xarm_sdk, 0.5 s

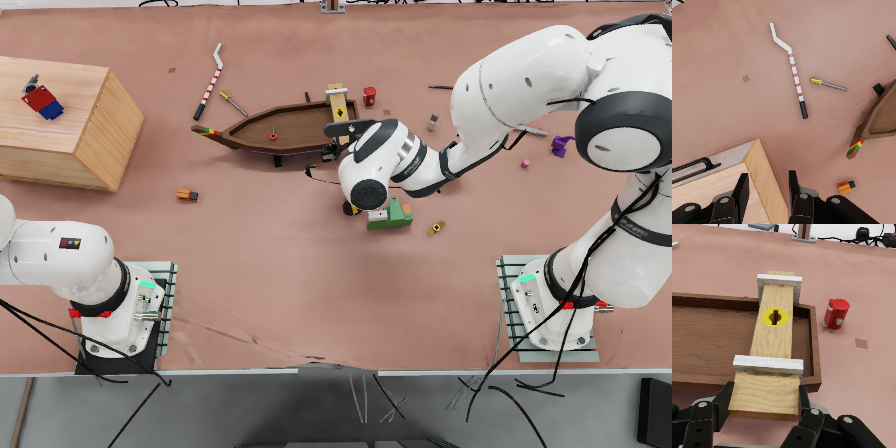R 371 -27 113, 76 9 -64, 12 -99 1, 57. L 571 485 428, 4 2 -100, -47 -88 -4, 37. Camera -225 8 1027, 37 -1 -93, -2 -100 0
right.set_servo_cartesian([371.3, -27.2, 113.1, 178.8, -50.0, 8.0])
right.set_gripper_position(541)
left.set_servo_cartesian([570.7, 484.6, 427.9, -177.9, -1.3, -28.0])
left.set_gripper_position(356)

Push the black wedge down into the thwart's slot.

right.set_servo_cartesian([371.2, -27.4, 113.2, 178.6, -50.1, 8.3])
right.set_gripper_position(164)
left.set_servo_cartesian([554.7, 435.7, 408.2, -177.9, -0.5, -55.0])
left.set_gripper_position(352)
